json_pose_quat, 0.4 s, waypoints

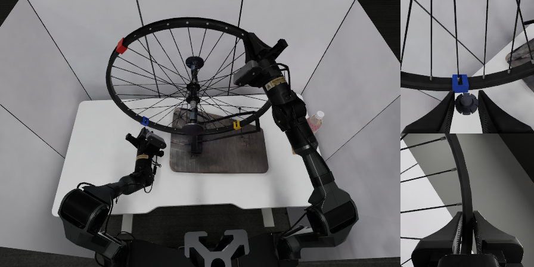R 441 -138 610, 90 36 26, -4 -52 85, 13. L 410 205 202, 97 3 -24, -15 -70 -70, 28. Camera -81 11 1035, 50 -2 -87, -4 -100 0
{"right": {"position": [0.441, -0.138, 0.610], "rotation": [0.271, 0.455, 0.405, 0.745], "gripper": 0.013}, "left": {"position": [0.410, 0.205, 0.202], "rotation": [0.252, -0.729, 0.296, -0.563], "gripper": 0.028}}

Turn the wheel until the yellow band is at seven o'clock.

{"right": {"position": [0.443, -0.214, 0.537], "rotation": [0.186, 0.534, 0.247, 0.787], "gripper": 0.008}, "left": {"rotation": [0.252, -0.729, 0.296, -0.564], "gripper": 0.000}}
